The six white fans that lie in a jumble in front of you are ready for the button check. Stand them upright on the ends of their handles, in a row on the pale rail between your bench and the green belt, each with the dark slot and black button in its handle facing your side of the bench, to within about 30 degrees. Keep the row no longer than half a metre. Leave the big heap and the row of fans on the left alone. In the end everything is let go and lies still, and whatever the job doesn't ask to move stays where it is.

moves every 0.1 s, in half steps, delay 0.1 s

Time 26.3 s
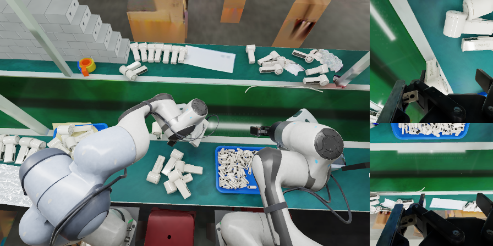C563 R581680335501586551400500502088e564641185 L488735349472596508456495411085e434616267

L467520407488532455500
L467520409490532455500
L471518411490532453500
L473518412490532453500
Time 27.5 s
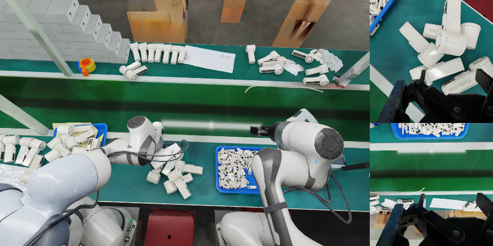C563 R581680335501586551400500502088e564641185 L482746319529594482422513439085e416613250

L495496465493518465500
L495494467491518465500
L498496472493518465500
L498498476491520461500
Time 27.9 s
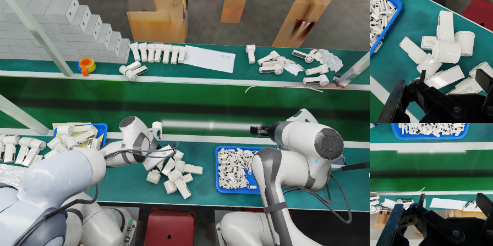C563 R581680335501586551400500502088e564641185 L482747316539589475419520445085e414614251

L500502478489524459500
L501506486489522463500
L502506496491518467500
L507506507494510479500
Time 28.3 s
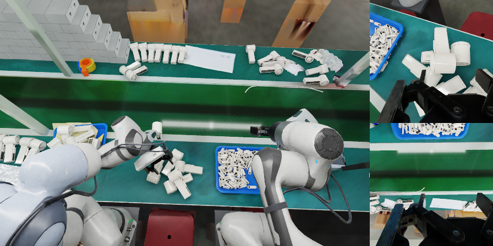C563 R581680335501586551400500502088e564641185 L481746311550579464417532454085e412614254

L509506511497504486500
L509504511501500492500
L509500509501498492500
L507498507503498492500
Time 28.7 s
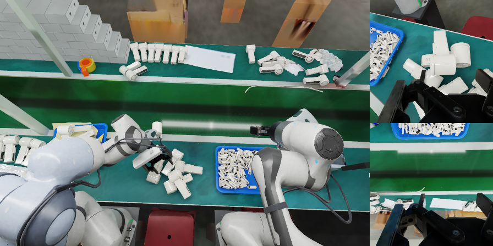C563 R581680335501586551400500502088e564641185 L481747311553574458417535457085e416614259

L508498505503496492500
L504500504502498494500
hold
hold
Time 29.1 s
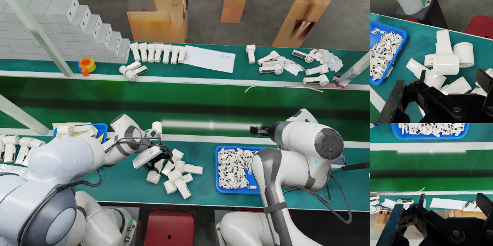C563 R581680335501586551400500502088e564641185 L482746312555573459418538457085e416614260

hold
L500504498
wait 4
L511522493
L525544484502498502500
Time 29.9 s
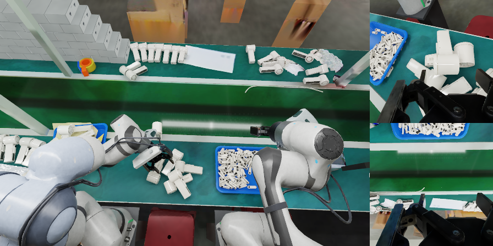C563 R581680335501586551400500502088e564641185 L482746312556573460418539457085e417614260

L536566477
L540580471
L536574475500502506500
L530564480500504506500
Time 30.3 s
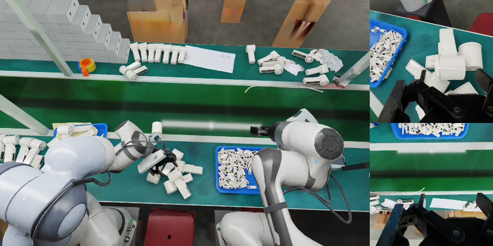C563 R581680335501586551400500502088e564641185 L487754309557572461420540456085e422614264

L521542492
L516520503
L513504509
L511498511
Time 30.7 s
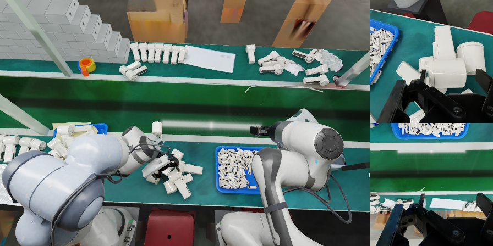C563 R581680335501586551400500502088e564641185 L489761306555574460418537456085e429616269

L509496507500500498460
L509496507500500498460
L510496505500500500460
L508496505500500500460
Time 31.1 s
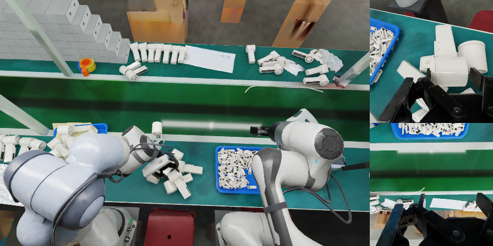C563 R581680335501586551400500502088e564641185 L490761307555574461418538456063e429616270

L502500498498502502460
L500500500498500500460
L500500500498500500460
hold
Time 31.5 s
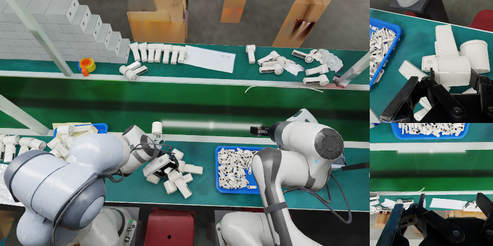C563 R581680335501586551400500502088e564641185 L490761307555574461418538456058e430616270

hold
hold
hold
L500490500
